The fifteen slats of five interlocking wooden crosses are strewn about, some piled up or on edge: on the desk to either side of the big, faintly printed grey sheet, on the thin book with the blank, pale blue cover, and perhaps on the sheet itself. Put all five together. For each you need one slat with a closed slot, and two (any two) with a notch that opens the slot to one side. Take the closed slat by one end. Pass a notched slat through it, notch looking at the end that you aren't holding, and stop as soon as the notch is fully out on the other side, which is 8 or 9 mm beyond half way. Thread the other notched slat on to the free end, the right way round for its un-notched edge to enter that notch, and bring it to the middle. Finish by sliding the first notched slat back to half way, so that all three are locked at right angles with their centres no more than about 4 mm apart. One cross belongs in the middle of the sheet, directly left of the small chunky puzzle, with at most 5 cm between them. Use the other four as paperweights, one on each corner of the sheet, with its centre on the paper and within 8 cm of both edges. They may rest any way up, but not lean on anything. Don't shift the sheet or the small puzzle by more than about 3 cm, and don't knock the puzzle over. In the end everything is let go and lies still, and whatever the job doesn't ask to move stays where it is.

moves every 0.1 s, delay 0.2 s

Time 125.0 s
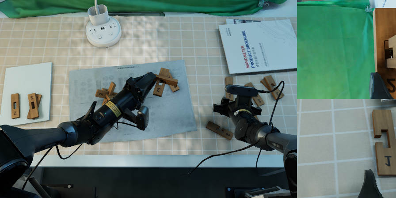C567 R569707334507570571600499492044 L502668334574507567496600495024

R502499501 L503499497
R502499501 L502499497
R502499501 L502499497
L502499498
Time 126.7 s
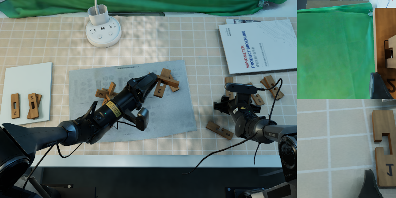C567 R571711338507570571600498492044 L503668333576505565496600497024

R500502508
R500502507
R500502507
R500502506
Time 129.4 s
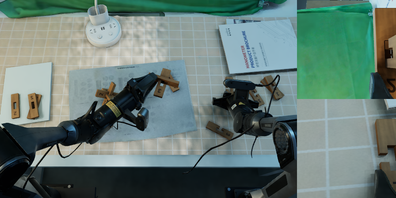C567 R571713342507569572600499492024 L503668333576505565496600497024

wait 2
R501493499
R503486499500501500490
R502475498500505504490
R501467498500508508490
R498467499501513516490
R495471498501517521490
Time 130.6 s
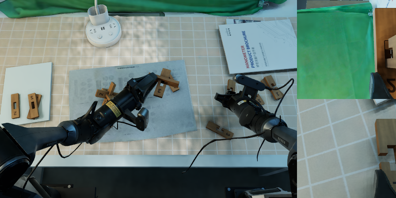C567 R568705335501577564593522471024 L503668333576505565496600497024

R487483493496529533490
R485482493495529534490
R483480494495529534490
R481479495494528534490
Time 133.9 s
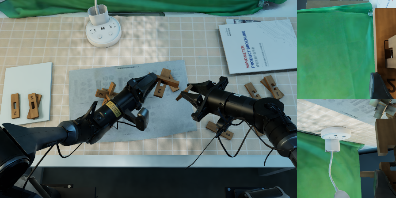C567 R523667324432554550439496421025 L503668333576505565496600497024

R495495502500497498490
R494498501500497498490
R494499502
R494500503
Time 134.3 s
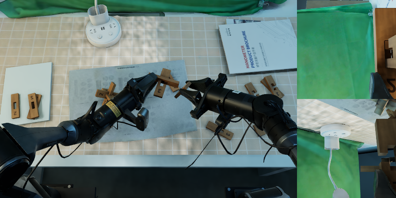C567 R522665325432554549440497420025 L503668333576505565496600497024

R495500504
R496501504
R497501504
R498500504
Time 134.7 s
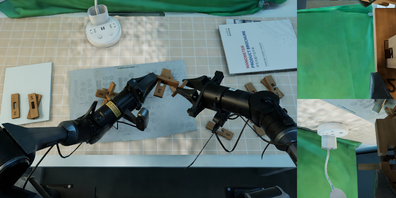C567 R520665326431554548441497419025 L502668333576505565496600497024

R499499504
R500499505
R501498505
R502496504
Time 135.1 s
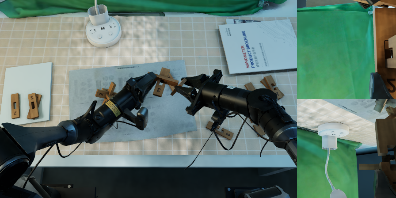C567 R519665327431554548441497420025 L502668334575505565496600497024

R502494503 L501500498
R502493502 L501501498
R502493500
R502493500 L501501499
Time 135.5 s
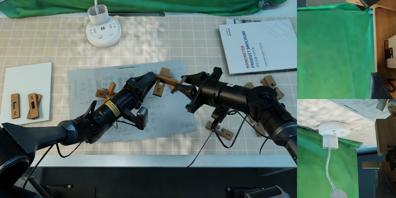C567 R519664328432555548441497419025 L502667334575505566496600497024

R502493500 L501502499
R502494500 L500502499
R502494500 L500502499
R502494501
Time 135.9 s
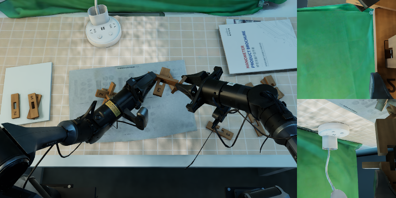C567 R519663328432555547441496419025 L502667334576505565496600497024

R502494501
R502494501
R501495501
R501495501
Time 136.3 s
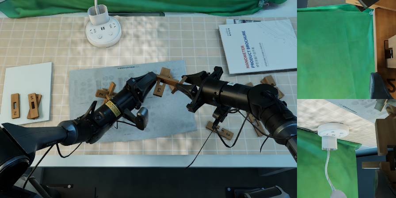C567 R520663328431556547442496419025 L502667334576505565497600497024

R501496501
R501496501
R501497501
R500498501
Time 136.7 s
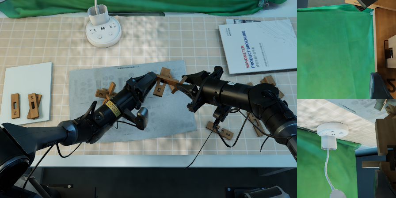C567 R520663328431555547442496419025 L502667334576504565497600497024

R500498501
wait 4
R499499501499496501490
R499498501499492501490
R498498503498487500490
R497499503498484499490 L500503500
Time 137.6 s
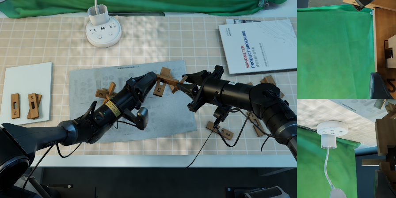C567 R520662328430555545444495417025 L502667334576504565497600497024

R496500503497484498490 L500503500
R496500502497485497490 L500503500
R495500502497486496490 L500502500
R494500501497487495490
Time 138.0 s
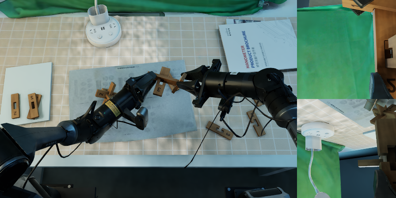C567 R519661328425558531459494409025 L502666334576504565498600497024

R494501501497489495490
R493501501496490494490
R492503500496493494490
R492504500496495494490
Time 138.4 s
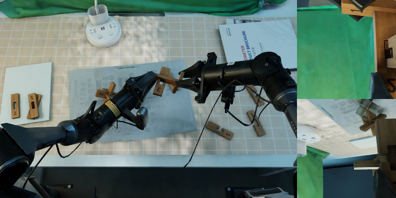C567 R519661329426564519471495404025 L502666334575504565498600497024

R492505500497498496490
R492505500497499498490
R491505501
R490505501
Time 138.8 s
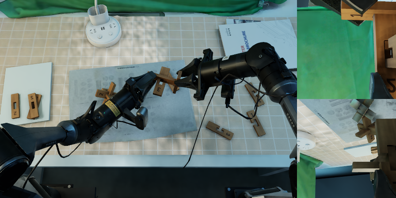C567 R518662329429569515475495403025 L502667334575504566497600497024

R488505502
R487505503
R488505502
R488504502
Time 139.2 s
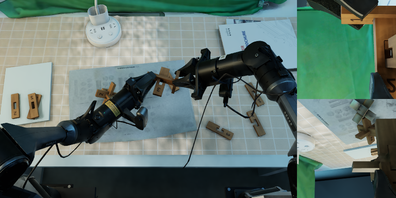C567 R516662329430570514475495403025 L502667334575505566496600496024

R488503503
R490503502
R490503502 L501498500
R488503502 L501498500
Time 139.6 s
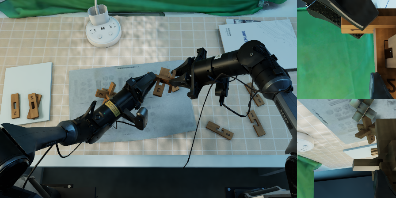C567 R514663330430570514476495403025 L502668334575506565496600496024

R486503503 L501498500
R486502503
R487503503
R487503503
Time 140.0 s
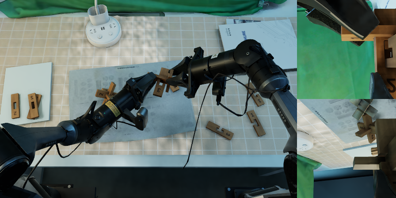C567 R512663331429569514476495403025 L502668334576505565496600496024

R487503503
R486503503499500500490
R485503502 L502499499
R488503502
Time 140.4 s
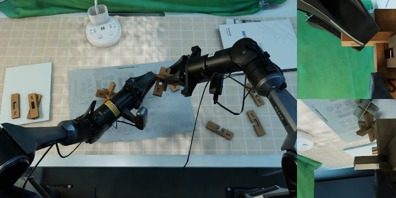C567 R510662332430570514475495403025 L502668334575505566496600497024

R491504501
R493504501
R494504501
R495504501
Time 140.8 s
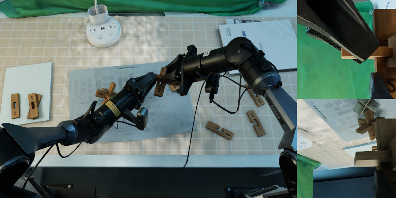C567 R508662332430570514475495403025 L502667334576505565496600497024

R495504501
R495504500
R496504500
R497503500
R497503500
R497502499 L500498499
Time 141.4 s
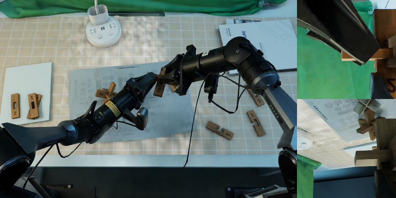C567 R507663332430570514475494403025 L502668334575506565496600496024

R498501499 L501497499
L501497499
L501497499
L501497499
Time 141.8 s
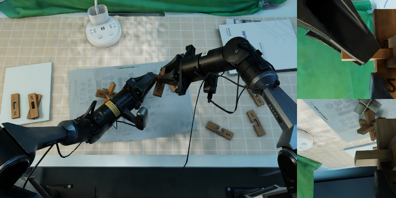C567 R507663333430570514475494403025 L502668334575506566495600496024

L501497499
R499501499499500500540 L501497499
R499501499499500500540 L501498499
R500501499499500500540 L500497500
R505505499499500498540 L496497504
R506505499499500497533 L495497505
R505505499499500498518 L496497505
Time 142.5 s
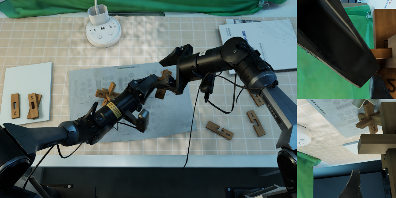C567 R505662333428568514475494403082 L503668332577506564495600496024

R505504499500500498505 L496498504
R504503499 L497498503
R503503500 L498498503
R502501500 L498498502
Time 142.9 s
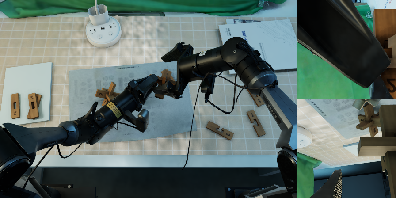C567 R505663332429569514474494404099 L503668333577506564495600496024

R502501497503500498500 L499498501
R502501494507501497500
R501500492510501496500
R500497493511501497500
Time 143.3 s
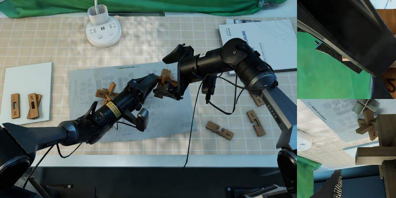C567 R507664332431571515473495404099 L503668333576506564495600497024

R497497493513500497500
R497499493515500496500
R496499495514500497500
R497499497514500497500
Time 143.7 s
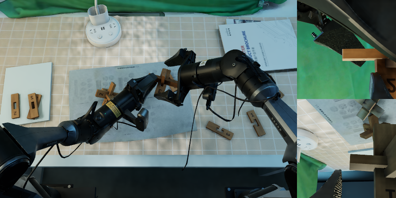C567 R507665329435572524472507404099 L502668333576506565495600497024

R497499499514499497500
R498498502512499498500
R500496505509499499500
R500495507506499499500
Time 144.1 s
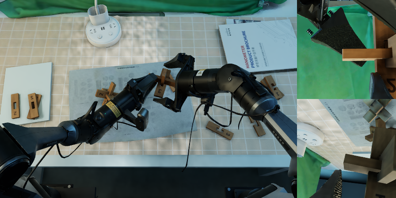C567 R507667329438571533472520406099 L502668333576506565495600497024

R500494507504499500500
R499494506
R500494508
R500495510
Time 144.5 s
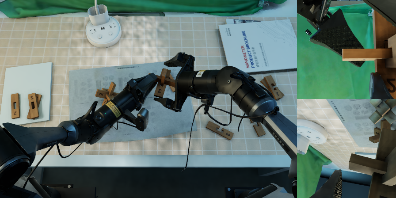C567 R507667330438570536473524407099 L502668333576506565495600497024

R500497510
R500497510
R500497508
R499496507
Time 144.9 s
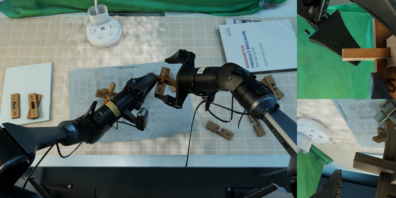C567 R508667332438570536474524407099 L502668334576506565496600497024

R499496505
R499496505
R498496504
R498496504
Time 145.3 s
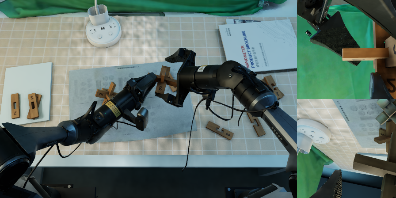C567 R508667333438570535474524407099 L502668334576506565496600497024

R499496503
R499497503
R500498503
R500498502
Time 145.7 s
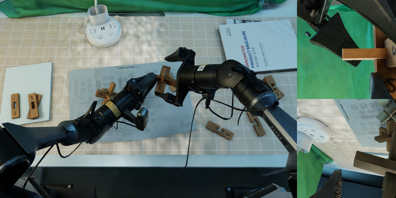C567 R508666333438570535474524406100 L502668334576505565496600497024

R500498502
R500498502
R500499502
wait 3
R502496493
R503493486
R510486480
R515481474
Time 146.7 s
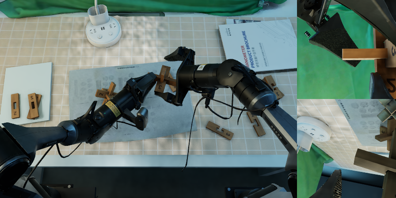C567 R508665333437569536473525407100 L502668334576505565496600497024

R522479472 L499501501499499499490
R527479471497498499500 L498501501498499499490
R530486474498495496500 L494501504492496495490
R530493478501493493500 L489502507487493492490
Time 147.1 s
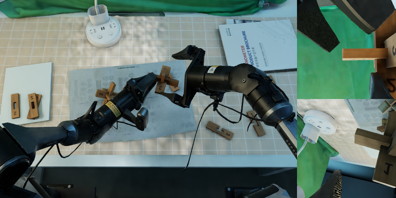C567 R514656329437567540471527408100 L502668333576505565496600496024

R533503483505488488500 L482503511479489486490
R535509487509485484500 L476505513473486482490
R538516491512481481500 L472507515469483478490
R540521493513479480500 L468508517467481477490
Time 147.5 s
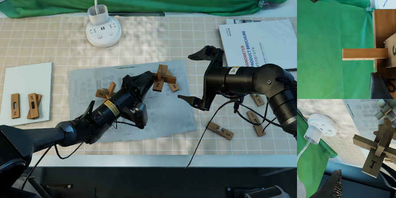C567 R525654326440570540479534409100 L499668335571510570509597478024

R540525495513478479460 L467509517467479476490
R539527495512478479460 L467508517467478475490
R538528495511477479460 L468506517468478474490
R537530495510477480479 L468504517469478473490
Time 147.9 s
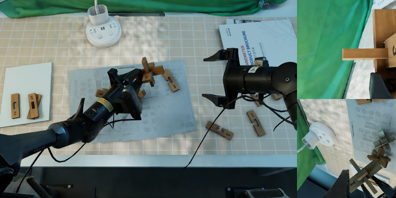C567 R540658328448574543505553415066 L490671338559522578538578450024

R537531494509477480492 L468505515471477473490
R536531494508477480500 L469505513471477473490
R535531494508476481500 L470505512472476473490
R535530494507476481500 L470506511472476472490
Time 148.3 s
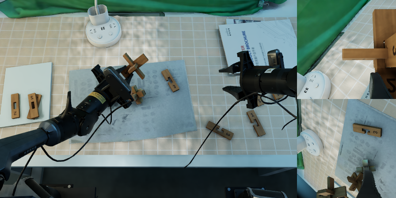C567 R554665330456578545534560428045 L481674342547536581569543442024

R534529494507476482500 L471506510473475472490
R534528494507476482500 L471506510473475472490
R534528495507476482500 L472506509474475473490
R534528496508476482500 L472506508474475472490
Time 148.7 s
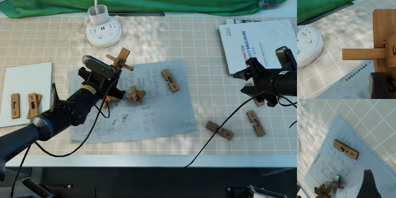C567 R567672331462581545560558446045 L472676345536550579590504456024

R535528497508476482500 L472505507475474472490
R535527497507476482500 L473505506475474472490
R534527496507477482500 L474504504475474473490
R534527495507477482500 L475504503475474473490
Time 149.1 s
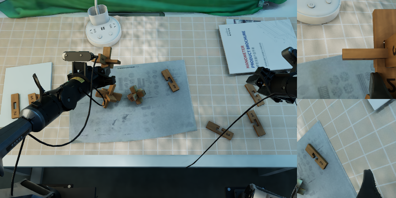C567 R581679333469583547581549468045 L463678348531562572594468488024

R534527494506476482500 L476506502475474473490
R534526494505476483500 L477507502475475474490
R532525494505477483500 L478508501475475473490
R532524494506477483500 L478507501475475473490
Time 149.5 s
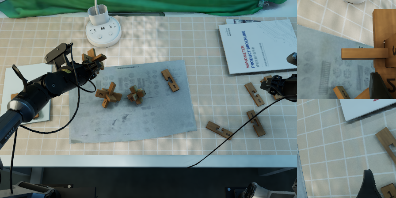C567 R595686333476584548595531493045 L455679349530573562578444528024

R531523497506478483500 L480510500476476474490
R529523498506478483500 L482512501478478475490
R521527502504482486500 L486519501482483480490
R514530505503485489500 L489523502486487483490
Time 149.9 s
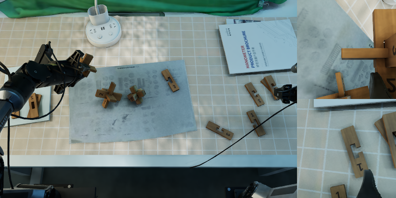C567 R608692333483585550598511516045 L447682349535579550549439563024

R504529507501490494500 L493525502492491489490
R496527507500493498500 L495526500495495493490
R491519503499495500500 L497519499498498497490
R489512499499496502500 L497511501
